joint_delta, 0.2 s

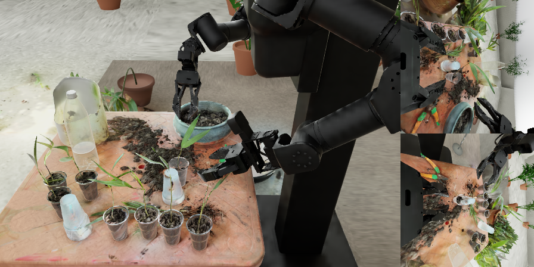R joints 10 -37 34 -132 16 45 51, 246 -26 203, 9 64 -77, 99 -14 0, 27. L joints 63 31 -5 -115 9 -13 -1, 177 201 168, 77 -36 -53, -42 -91 0, 80. Camera 160 999 826, 2 -83 -56, -100 -3 0

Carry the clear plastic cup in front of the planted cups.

R500500500500500500500499 L500500500500500500500499
